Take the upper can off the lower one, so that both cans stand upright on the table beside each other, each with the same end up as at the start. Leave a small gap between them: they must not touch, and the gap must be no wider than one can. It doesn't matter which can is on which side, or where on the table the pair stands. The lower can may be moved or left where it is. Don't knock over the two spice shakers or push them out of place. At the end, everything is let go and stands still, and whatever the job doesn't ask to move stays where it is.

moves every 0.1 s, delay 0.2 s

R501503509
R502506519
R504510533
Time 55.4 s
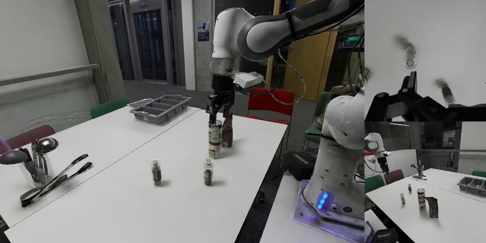C523 R530573407492600498435493424087e649489371

R505513545501500499500
R505514547
R504514549
R504515549501498498500
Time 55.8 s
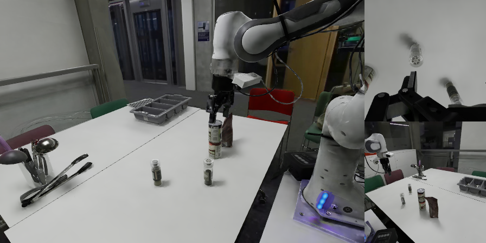C523 R531575414492600497434493425087e647489373

R504515551
R502510539
R501509540
R501508542
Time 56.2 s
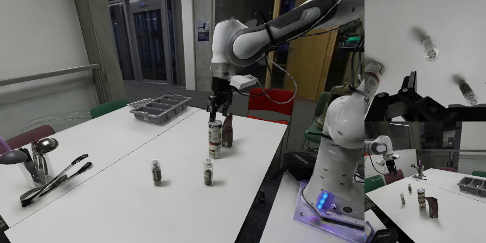C523 R533580427494600497434494425087e642487376

R502510548502499499500
R501507539
R501509541
R501509543501498498500
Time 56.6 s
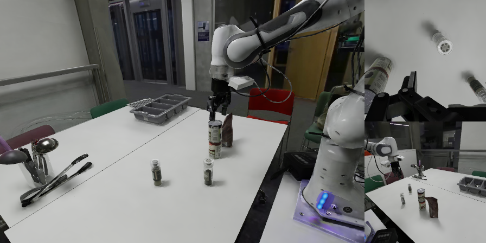C523 R535583438494600498434494425087e638486379

R502511550502498498500
R501508540
R501509542
R501510544
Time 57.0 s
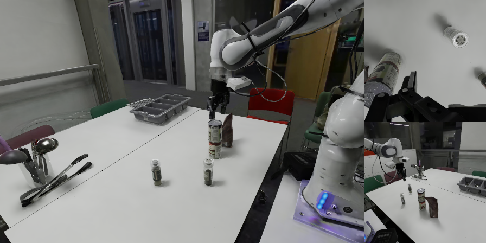C523 R536586449495600498434496425087e633485383

R502511550501499498500
R502509541
R501510543
R501511545
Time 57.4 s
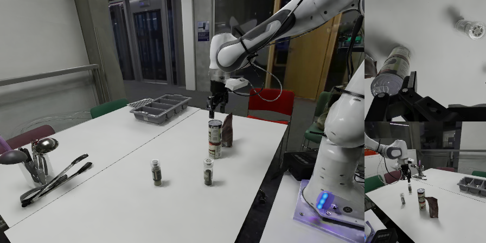C523 R537589459496600498434496425087e628485388

R502513550502498498500
R502510541502498498500
R502513541502498498500
R501514539
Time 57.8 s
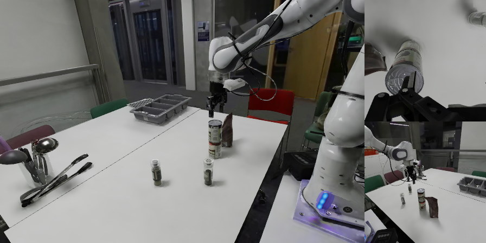C523 R538593470497600498434497425087e622485394

R502515539
R502514538
R502510529
R501509524
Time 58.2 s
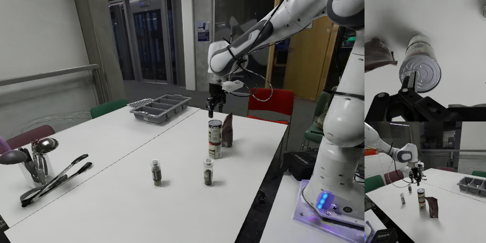C523 R539597479498600498434498425087e617486400

R500509519
R500508518501498499500
R501508517
R501507516
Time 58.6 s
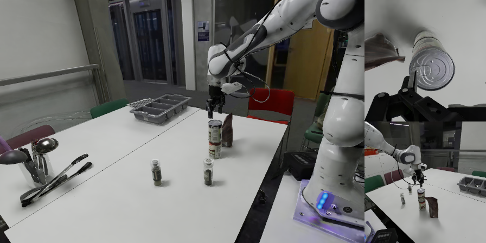C523 R539600484499600498434498425087e614487404

R501507516
R502507515
R502507515502499499500
R502505513
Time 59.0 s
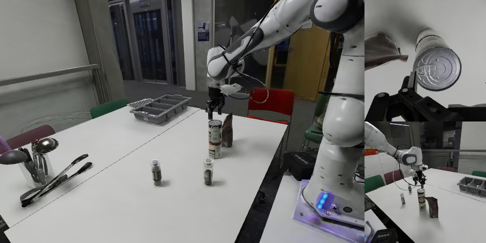C523 R540603487499600498435498424087e612488406

R501502511
R501500510
R501499509
R502499509
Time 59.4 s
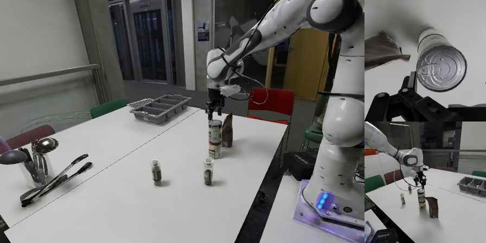C523 R540604488500600498435498424087e611488407

R502499508
R502500507
R501500506
R501500506
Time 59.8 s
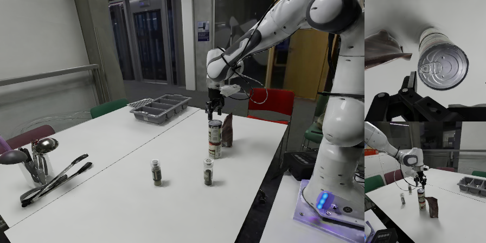C523 R540604489500600499435499424087e611488408

R501500506
R501500505
R501500505
R501500504
R501500504
R501500504
R501500503
R501500502
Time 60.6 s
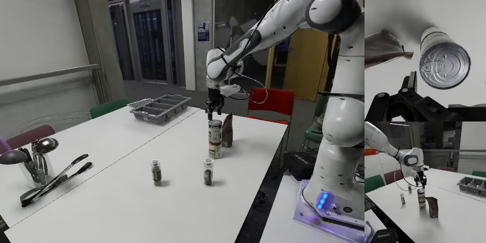C523 R540604490500600499435500424087e611488408

hold
hold
hold
hold
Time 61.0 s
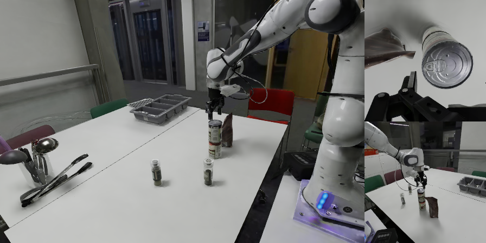C523 R540604490500600500435500424087e611489408

R501501499500493500500
R502503498500485500500
R502507498500478500500
R502510498500475500500
R502514498500473500500
R502517497500472500500
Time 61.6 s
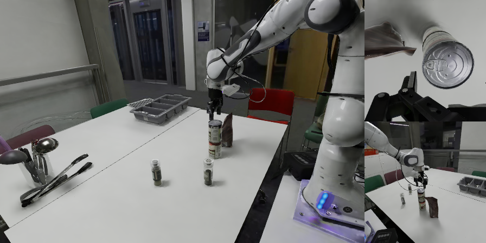C523 R540605491500600500447500415087e610489408

R502521496500475500500
R502523496500478500500
R502524495500486500500
R502524495500492500500
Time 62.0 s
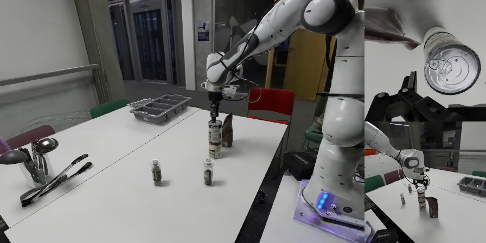C523 R540609491501600500472500404087e609489410

R502521495500497500500
R502518495
R501512495
R501508495
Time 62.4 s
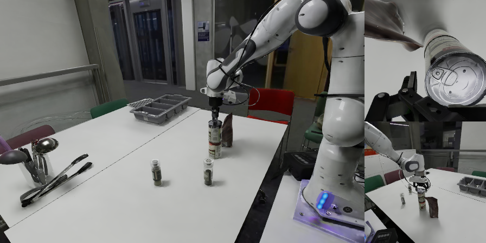C523 R541616491501600500481500402087e607491412

R501504495
R501502494
R501501494500500501460
R501501494500500501460
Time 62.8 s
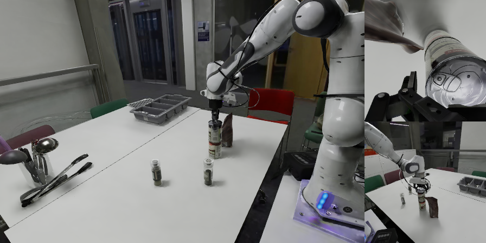C523 R541618491501600500481500402087e605491414

R501501494499500501460
R502500494499500501460
R501500494499500501460
R501500494499500501460
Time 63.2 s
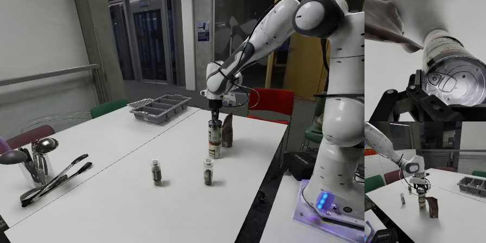C523 R540618491501600500481500402075e605491414

R501500494
R501500494
R501500494
R501500494
R501495494
R501490494
R501483494
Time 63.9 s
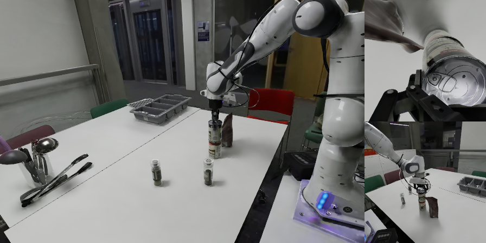C523 R541618491501600500482500402075e605491414

R501476494
R501476494
R501477494
R501481495
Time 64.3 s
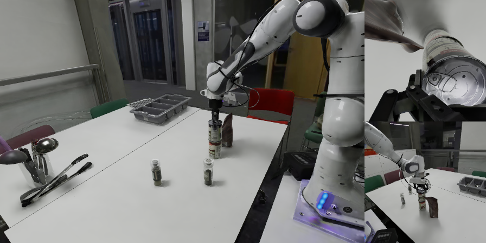C523 R541618491501600500482500402075e606491413

R501484495
R501487496
R501491496
R501493497
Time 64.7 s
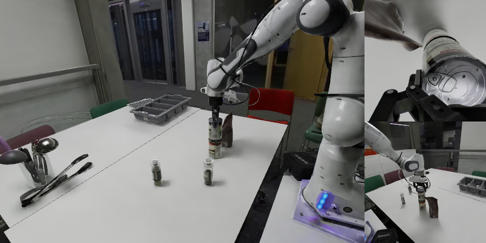C523 R541614491501600500482500402075e607490412

R500494497
R500495497
R499495497
R499495497
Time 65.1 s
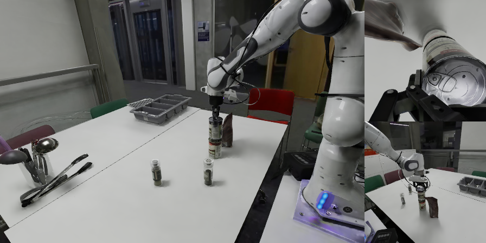C523 R541613491501600500482500402075e608490411

R500495498
R500495498
R500495498
R500495498
R499495498
R499496498
R499497498
R499498499
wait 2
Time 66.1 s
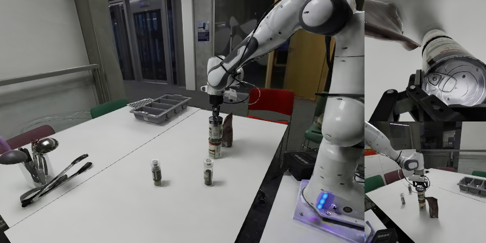C523 R541613490500600500482500402075e608490411

R493499492
R487498486
R478497476
R471496468
R473496470
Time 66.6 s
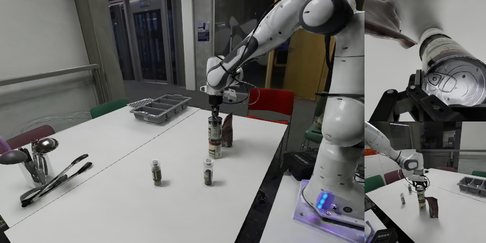C523 R539612488500600499483499402075e608490410

R472498467
R471500467
R472501467501503499490
R475515472501503499490
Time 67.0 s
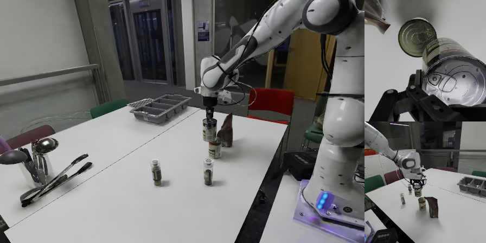C523 R532611481500600499484499401075e607489408

R480528478
R485536486
R488547496502502500490
R490553502502502500490
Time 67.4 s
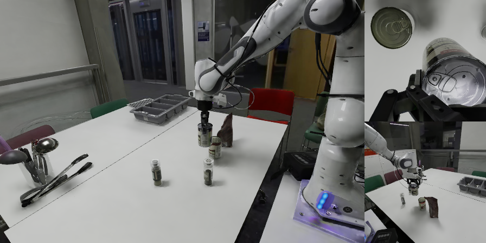C523 R524614470501600498483498401075e605490407

R492554505502502500490
R493552505503502500490
R493547505503502501490
R493541505503502501490
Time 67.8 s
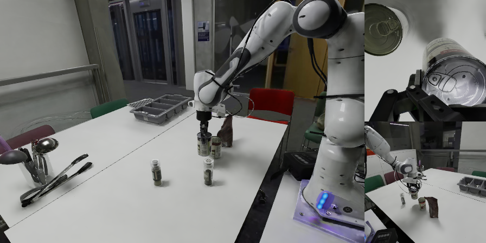C523 R523627468501600497483497402075e600493411

R493529505503502500490
R494525504503501500490
R493521505503501500490
R493520505503501500490
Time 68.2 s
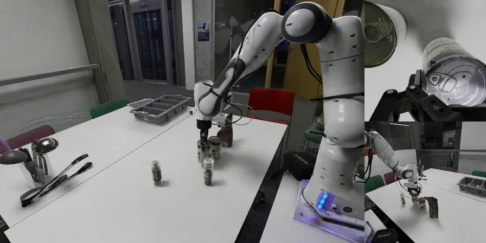C523 R523637468501600497482497402075e595496416

R493519505503501500490
R493519505503501500490
R493518505503501500490
R493517505503501500490
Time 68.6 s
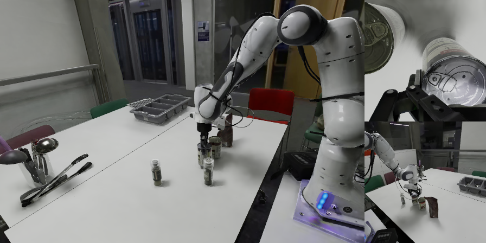C523 R523641468501600497482497402075e593498417

R493516505503501500490
R492515506503501500490
R492512506503501500490
R492510506503501500490
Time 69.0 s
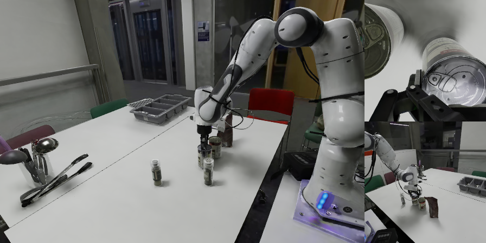C523 R523643468501600497482497402075e592499418

R492509506503501500490
R492508506503501500490
R493508505503501500490
R493508505503501500490
R493508505503501500490
R493508505503501500490
R493508505503501500490
R494507505503501500490
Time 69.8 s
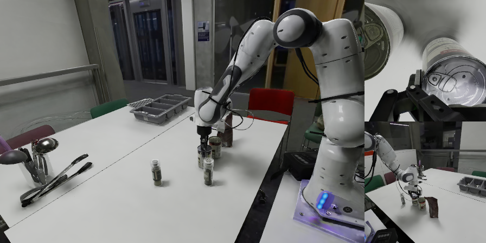C523 R523644468501600497482497402075e591499419

R496506504
R498504503
R501504503
R502504503
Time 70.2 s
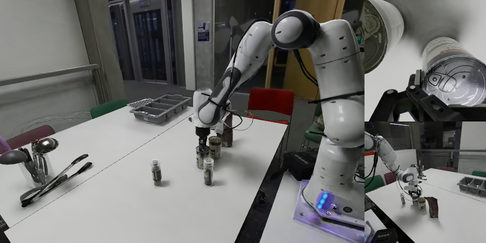C523 R521645469500600499481499402075e590500419

R502504503
R502504503
R502504503
R502504502
R502504501
R502504501
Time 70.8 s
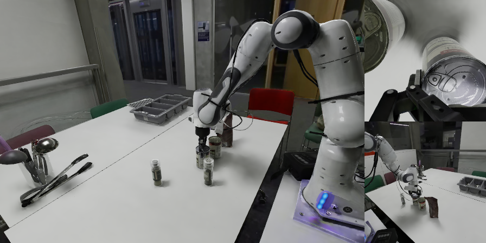C523 R521645469500600500481500402075e590500419

R502504500
R502503500
R502503500
R502503500
R502503500
R502503500
R502503500
R502503500500500500514
R502503500500500500512
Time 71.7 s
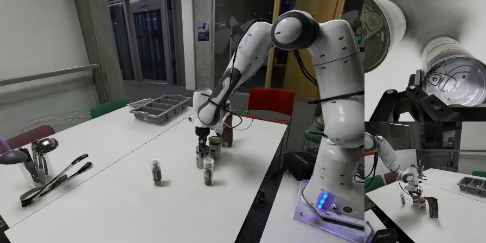C523 R521645469500600500481500402075e590500419

R502503500500500500512
R501502499500500500507
R499499498
R498496498
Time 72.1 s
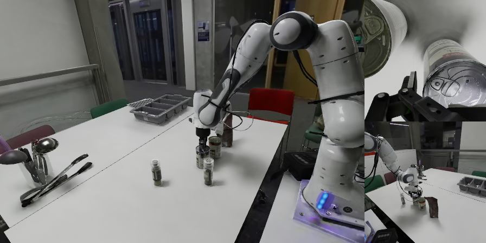C523 R522647470501600500481500402087e589501420

R498494498
R498494498
R498494498
R498494498
R498494498
R497487498
R497481497
R498470497
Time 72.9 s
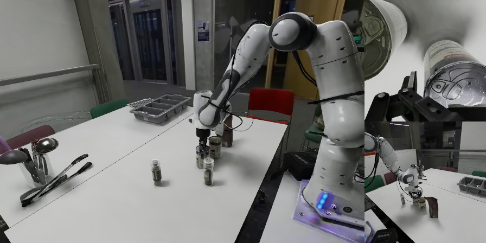C523 R522647470500600500481500402087e589501420

R501461496
R504452494
R505445493
R506448492
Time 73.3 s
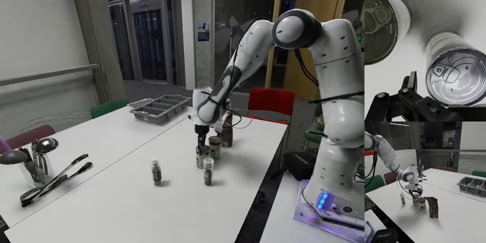C523 R520641471499600502481501402087e591499418

R506453492
R506468491497500498500
R506482491497500498500
R505492492497500498500
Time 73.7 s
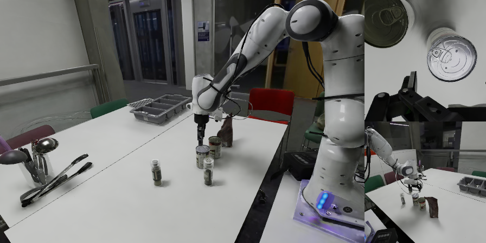C523 R520628471499600502481502402087e597494413

R504497492497500499500
R504498492
R504498492
R504498492
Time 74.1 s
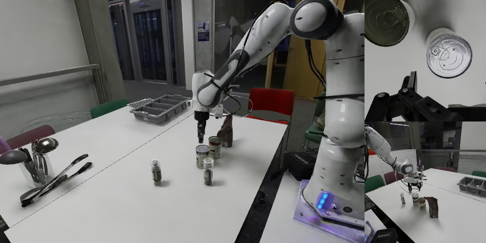C523 R520625471499600502481502402087e599493412

R504498492
R504498492
R503497493
R502497495
R502497497
R502497498
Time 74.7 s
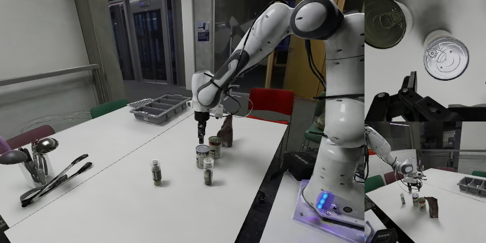C523 R521625470500600501481501402087e599493411

R502497499
R502497499
R502497499
R502497498
R501497498
R501497498
R501498499
R502498499
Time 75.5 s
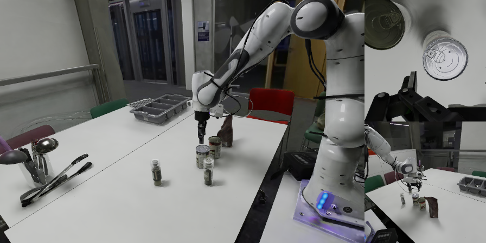C523 R521625470500600500481500402087e599493411

R502499499
R502499499
R501499499
R501499499
R501499499
R501499499
R501499499
R501499499
R501499499
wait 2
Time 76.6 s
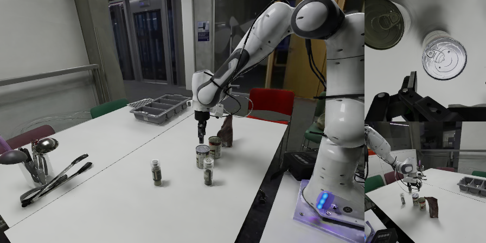C523 R521625469500600500481500402087e599493411

hold
hold
hold
hold
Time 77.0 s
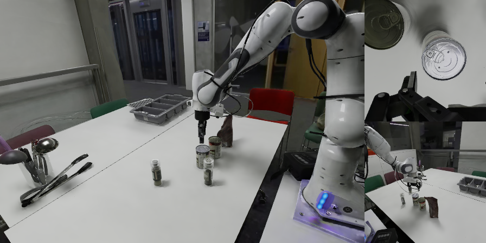C523 R521624469500600499481499402087e600493411

hold
hold
hold
hold
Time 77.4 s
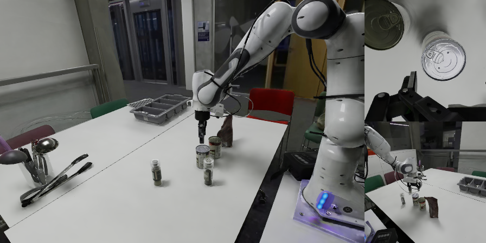C523 R521625469500600499481499402087e600493411

done
